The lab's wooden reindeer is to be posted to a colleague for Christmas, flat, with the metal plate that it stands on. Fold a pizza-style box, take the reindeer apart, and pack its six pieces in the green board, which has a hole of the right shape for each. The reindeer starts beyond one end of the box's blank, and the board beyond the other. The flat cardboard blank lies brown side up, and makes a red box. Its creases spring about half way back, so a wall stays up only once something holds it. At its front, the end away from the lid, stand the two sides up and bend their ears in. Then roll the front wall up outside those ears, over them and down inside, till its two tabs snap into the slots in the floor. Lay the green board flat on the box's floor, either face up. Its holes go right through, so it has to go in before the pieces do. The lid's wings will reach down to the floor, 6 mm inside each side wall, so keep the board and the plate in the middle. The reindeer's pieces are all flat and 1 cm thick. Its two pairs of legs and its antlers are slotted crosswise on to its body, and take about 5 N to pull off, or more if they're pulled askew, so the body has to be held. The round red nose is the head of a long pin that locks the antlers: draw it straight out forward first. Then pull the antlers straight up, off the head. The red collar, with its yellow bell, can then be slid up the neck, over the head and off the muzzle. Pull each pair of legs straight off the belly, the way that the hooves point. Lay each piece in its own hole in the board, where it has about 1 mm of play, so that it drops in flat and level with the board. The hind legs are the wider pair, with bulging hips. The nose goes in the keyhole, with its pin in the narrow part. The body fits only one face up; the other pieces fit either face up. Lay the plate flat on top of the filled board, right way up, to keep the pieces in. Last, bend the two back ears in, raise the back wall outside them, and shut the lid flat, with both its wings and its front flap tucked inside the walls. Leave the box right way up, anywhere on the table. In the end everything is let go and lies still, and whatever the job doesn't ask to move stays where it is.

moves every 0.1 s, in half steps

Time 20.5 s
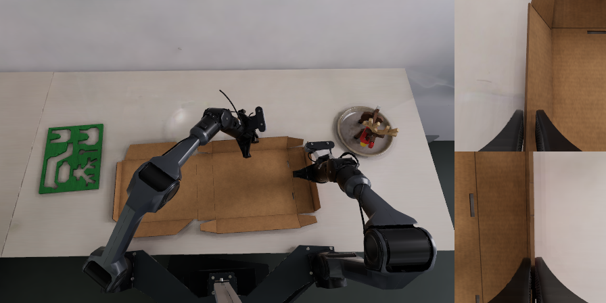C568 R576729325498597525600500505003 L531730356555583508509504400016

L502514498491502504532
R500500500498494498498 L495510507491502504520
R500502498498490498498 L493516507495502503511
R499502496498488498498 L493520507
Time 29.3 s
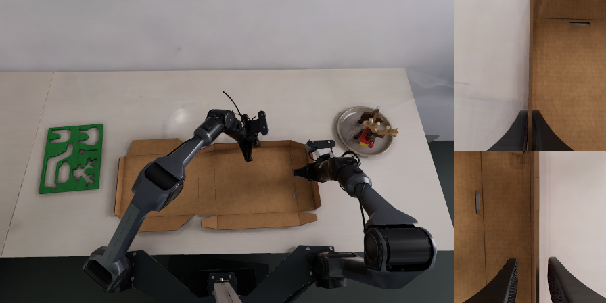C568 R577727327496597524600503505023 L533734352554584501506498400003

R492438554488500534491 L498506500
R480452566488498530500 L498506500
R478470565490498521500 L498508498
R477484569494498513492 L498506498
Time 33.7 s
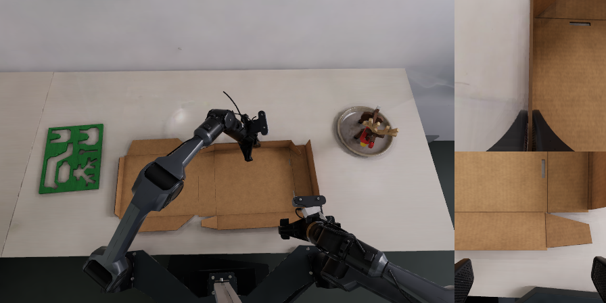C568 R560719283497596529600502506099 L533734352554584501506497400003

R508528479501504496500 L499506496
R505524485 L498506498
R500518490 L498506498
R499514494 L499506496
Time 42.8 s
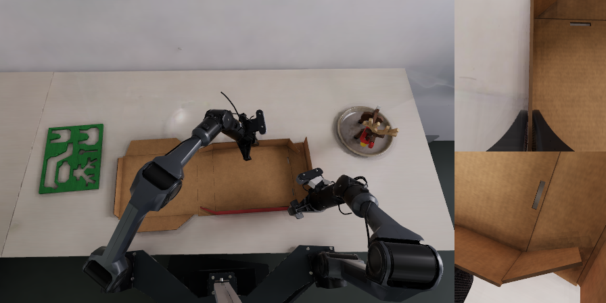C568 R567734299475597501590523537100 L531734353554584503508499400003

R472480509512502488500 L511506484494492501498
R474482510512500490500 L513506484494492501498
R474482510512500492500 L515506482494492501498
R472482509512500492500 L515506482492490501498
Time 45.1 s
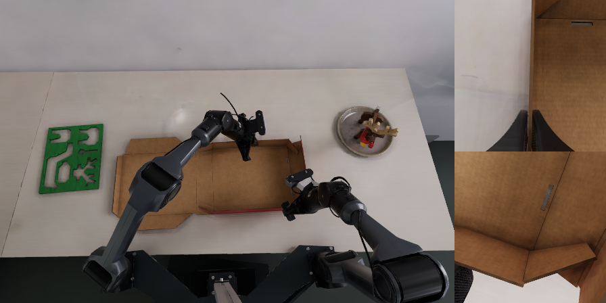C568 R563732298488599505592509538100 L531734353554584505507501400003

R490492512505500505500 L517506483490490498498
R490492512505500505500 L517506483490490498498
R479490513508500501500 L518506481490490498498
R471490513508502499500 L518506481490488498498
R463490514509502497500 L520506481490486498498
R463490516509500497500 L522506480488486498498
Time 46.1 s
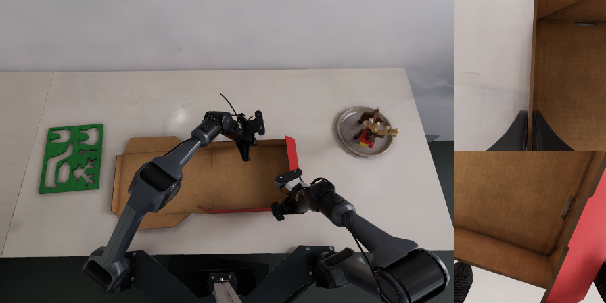C568 R555730298492599508592505538100 L530734354553584506509502400003

R477500512 L527506476488486498497
R479500513 L524506478490488498497
R481500513 L524504478490488498497
R481500513 L524504478490490498497
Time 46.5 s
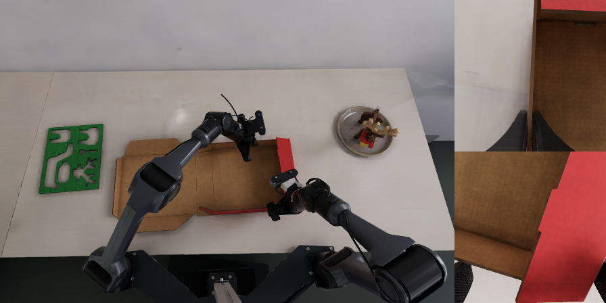C568 R552730298492599508592505538100 L530734353553584507511501401003

R480500511 L524504478491490496497
R481498513 L524504480491490496497
R483498513 L524504480490490498497
R485498514506500503500 L524504480490488498497
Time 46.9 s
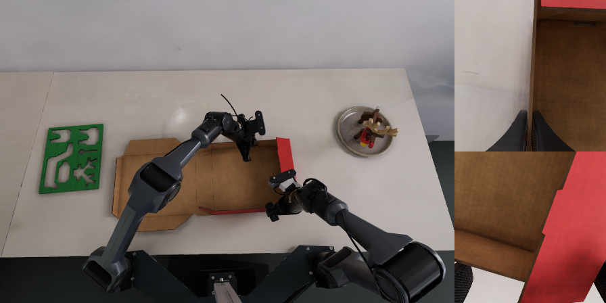C568 R552730298493599508592503538100 L530734353553584507511501401003

R485498514505500505500 L524504478491488496497
R485498514505500505500 L524504478491488496497
R485498514505500505500 L524506480490488498497
R485498514505500505500 L524504480488488498497
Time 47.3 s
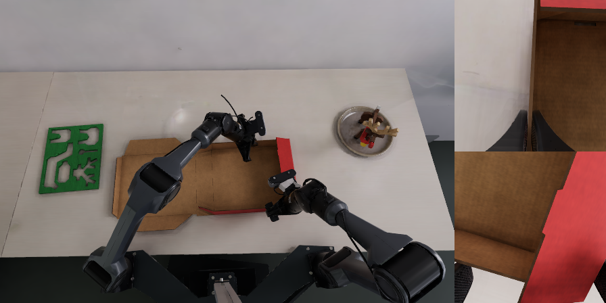C568 R552730298494599508592503538100 L530734353553584507511502401003

R485498514505500505500 L524504480489488496497
R485498514505500505500 L524504480489488496497
R485498514505500505500 L524504480488488498497
R485498514505500505500 L524504480488488498497
R485498514505500505500 L524504480489488496497
R485498514505500505500 L524504480489488496497
R485498514505500505500 L524504480488488498497
R488492510501500518500 L524504480486490498497
R491486506496498534500 L524504480486490498497
R495480505494498544500 L524504480486490498497
R498476502494496548500 L524504480485488495497
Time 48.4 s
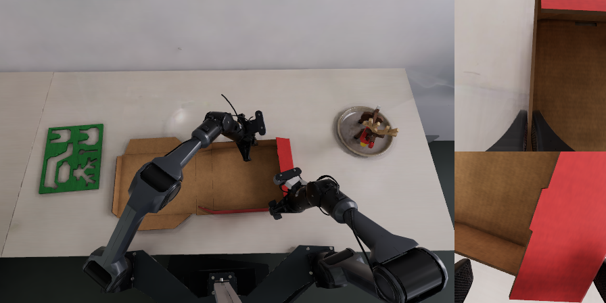C568 R552729298478597504591519536100 L530734354553585507511502401003

R500474500495498548500 L524504482485488495497
R500474500499498551500 L524504482485490495497
R500472498501498549500 L524504482484490497497
R501472496501500549500 L524504482484490497497
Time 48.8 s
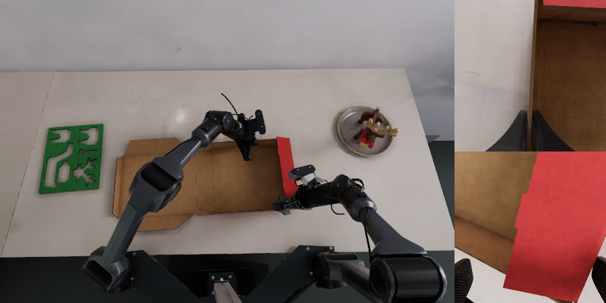C568 R553725301454589506585542532100 L530734354553585506512500401003

R499474494501502549500 L524504480484492497497
R496478489499504549500 L522504480484492497497
R494480489501510549500 L522504480486494498497
R492482488504516547500 L520504479486494498497
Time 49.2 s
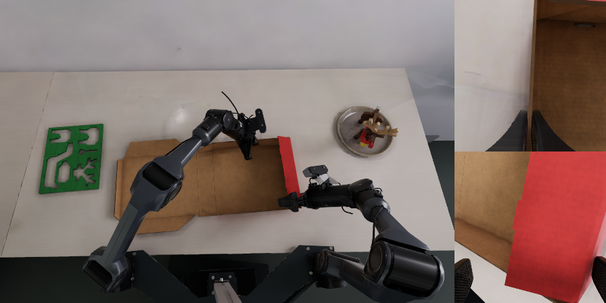C568 R555723302437576512576559527100 L531734354553585504513497401003

R492482488506520546495 L520502481486496498497
R490482486506522544495 L520502481486496498497
R490480486506522546500 L520504481486496498497
R488480486508524546500 L518502481488496498497
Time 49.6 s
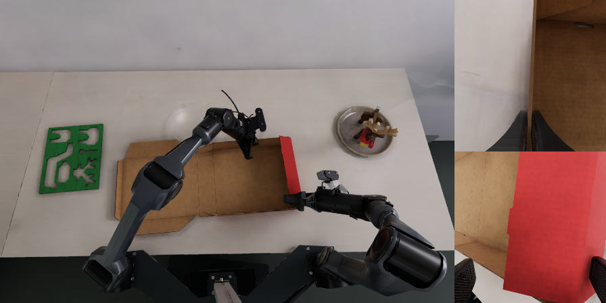C568 R557722304427563527568571519096 L531734354553585502513495401003

R492488488502516543472 L518502481488496498497
R498496489499510540472 L517502483488496498497
R492500488493496525477 L517502483488496498497
R484496487490486512490 L517502483488496498497
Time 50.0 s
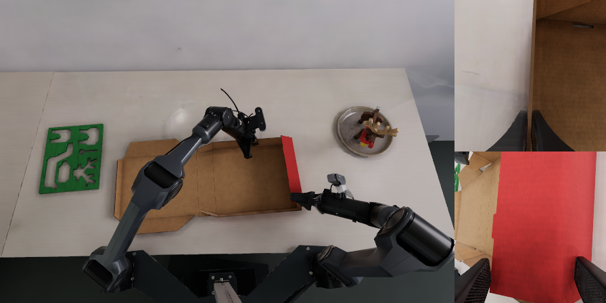C568 R561724305424555533562577514068 L530734355553585501512493401003

R480500486486482498488 L520502481488494498497
R473500479483482493491 L524502478488494498497
R470498476482482489488 L527502474488494498497
R468498474482484489490 L529502473488494498497
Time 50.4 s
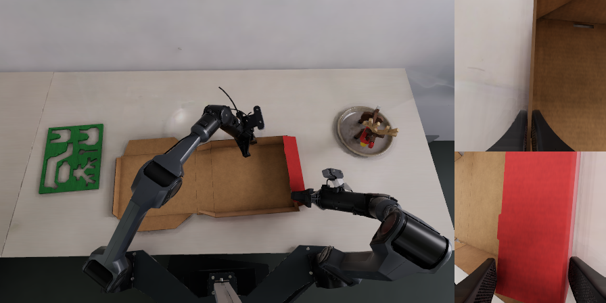C568 R562727306430566525571569515059 L529734355553585501512493401003

R468498474480484488492 L529502473488494498497
R468496474479486490494 L529502473489494496497
R470500474480488486494 L529502473488494498497
R472502475480490484495 L529502473488496498497
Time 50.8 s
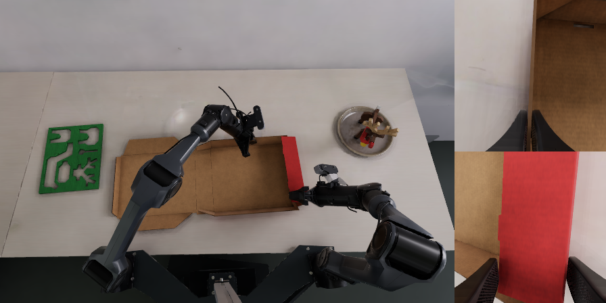C568 R561727306439577518579560514057 L529734356553585501512493401003

R474504477483494483504 L527502472488498498497
R478506478483496481500 L527502472488498498497
R481510480483498481490 L527502472488500498497
R485512481482502478490 L527502474488500498497
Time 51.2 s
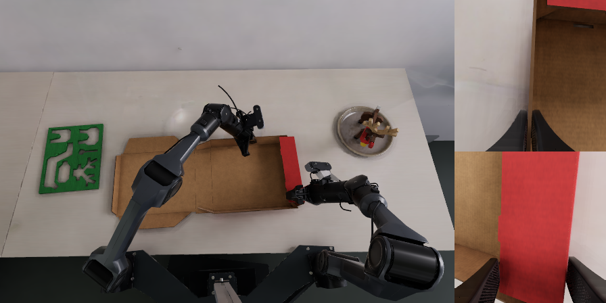C568 R559728306450586513587549512055 L529734356553585500510493401003

R487514481482502476494 L525502472488500498497
R491516484482504474495 L525502472488500498497
R495516485484504475495 L525504472488502498497
R497518483483504473505 L525502472490502498497
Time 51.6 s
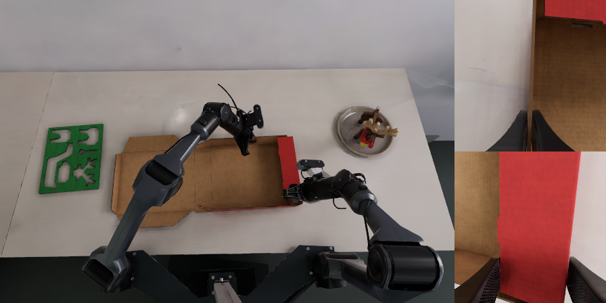C568 R558729307463593509593536511054 L529734356553585498509492401003

R500522486483504473490 L525502474490502498498
R504524487483506471490 L523502474490502498498
R506526487483506471490 L523502474490502498498
R508526489486504467490 L523502474492502499498
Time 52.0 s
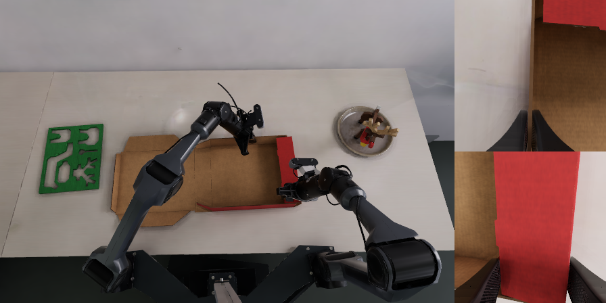C568 R557729306476597505597523506053 L529734356553585497507492401003

R514532492488502465490 L525502474492500499498
R518538499492500464490 L525502474490498498498
R524544502494498466490 L527502474490498498498
R526550505497498471490 L527504474490498498498
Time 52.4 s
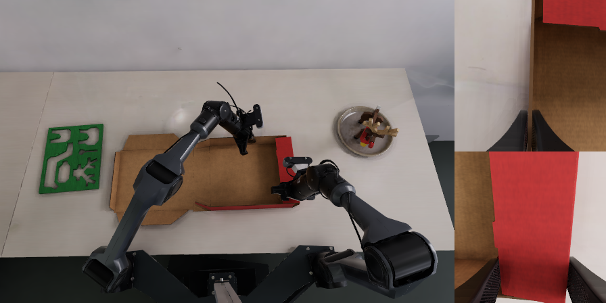C568 R556728306487599502599513504054 L528734356553585496506492401003

R530556505498498475490 L529502473491498496498
R500500500500500500490 L500500500500500500498
R500500500500500500490
R501500494 L503500496
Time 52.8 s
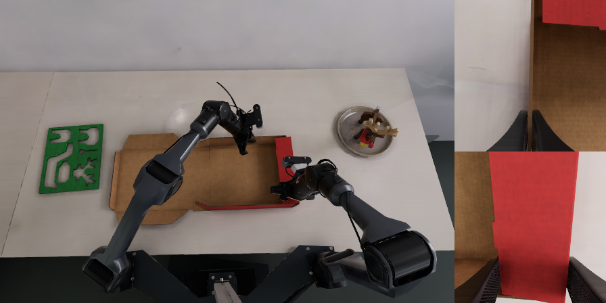C568 R556728306489599501599511504054 L528734357553585496505492400003

R503504494 L505500497
R503504494 L505500497
R499504494496498497514 L505500497
R495504493494498497500 L505500497
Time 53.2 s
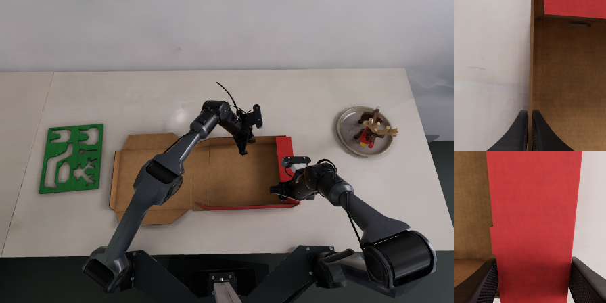C568 R555728306488599501599511504062 L528734357553585496505492400003

R493504495492500499512 L505500497
R497504493492502501500 L505500497
R500500490494500513500 L505500497
R500494490495498526500 L505500497
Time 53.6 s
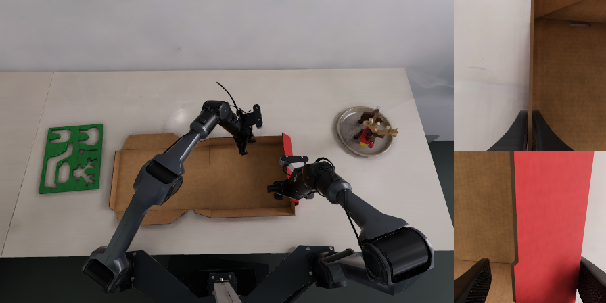C568 R553728307484599500599516504069 L528734357553585496505492400003

R504492489498498536500 L505500497
R506490487501498539500 L505500497
R504488487503496541506 L505500497
R502488486502496543506 L505500497
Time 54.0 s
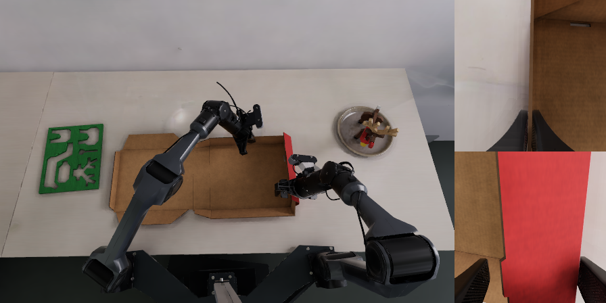C568 R553727308464593503593536503073 L528734356553585496505492400003

R501490484501494531500 L503500496
R499494482499494516500 L503500496
R498498479497494508500 L505500497
R498498479495496505500 L503500496
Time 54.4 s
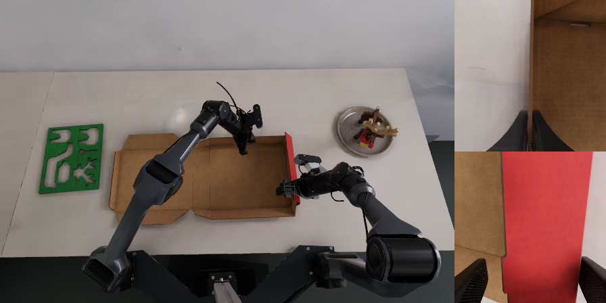C568 R554726308456590505590544505075 L528734356553585496505492400003

R498498479495496505500 L503500496
R498498479495496503500 L505500497
R498498479495496503500 L505500497
R498498479493496503500 L505500497
R498498479493496503500 L505500497
R498498479495498503500 L505500497
R498498479495498503500 L503500496
R500498480493496503500 L502500498
R498498479493496503500 L503500496
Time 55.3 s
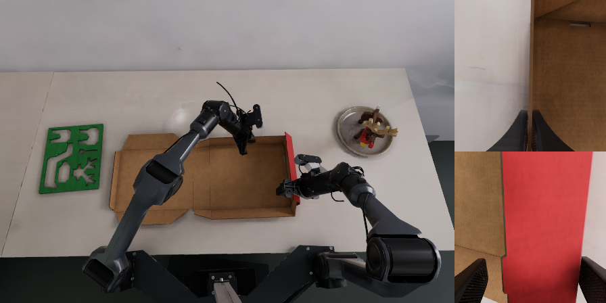C568 R554726308456590505590544505075 L528734356553585496505492400003

R495500471497482495512 L503502496
R492504464498468487512 L503502496
R493506458500458480517 L503504496
R496506455500454476512 L503504496
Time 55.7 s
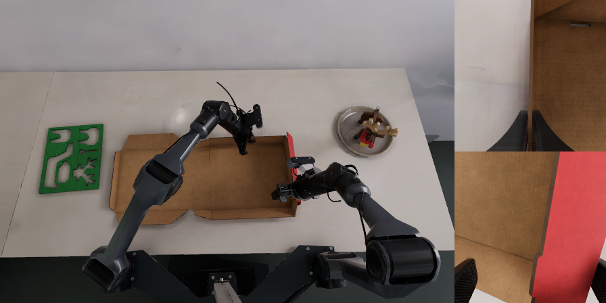C568 R552727306462592501591537520095 L528734356553585496505492400003

R500506453500454476507 L503504496
R504506454502454476500 L503506496
R508506453504452478500 L503506496
R515506452505452481500 L503506496
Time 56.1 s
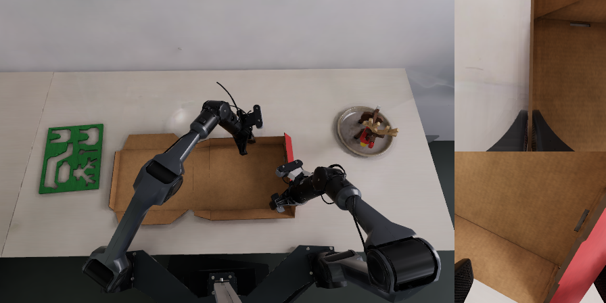C568 R551727302474597498587525543100 L528734356553585495504492400003

R521508451507450483500 L502506498
R525510450507448483500 L502506498
R527514452514454480500 L502506500
R528518456518458477500 L502506500
